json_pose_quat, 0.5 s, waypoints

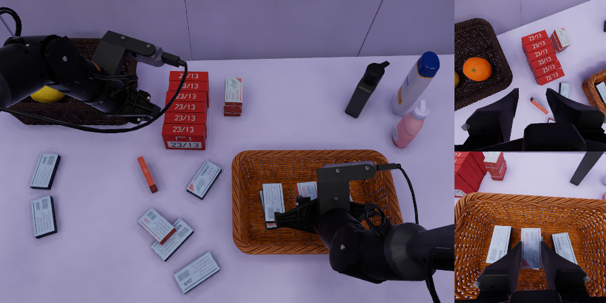R 265 -176 52, 61 8 -79, 10 -99 -2, 33. L 412 146 145, 32 -21 -93, -43 -90 5, 53. Camera 32 -19 685, 47 -1 -88, -1 -100 0
{"right": {"position": [0.265, -0.176, 0.052], "rotation": [0.026, -0.944, -0.043, -0.325], "gripper": 0.033}, "left": {"position": [0.412, 0.146, 0.145], "rotation": [0.069, 0.958, -0.211, 0.181], "gripper": 0.053}}

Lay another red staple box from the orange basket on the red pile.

{"right": {"position": [0.264, -0.177, 0.060], "rotation": [0.034, -0.941, -0.041, -0.333]}, "left": {"position": [0.305, 0.322, 0.134], "rotation": [0.041, 0.954, -0.141, 0.260], "gripper": 0.054}}
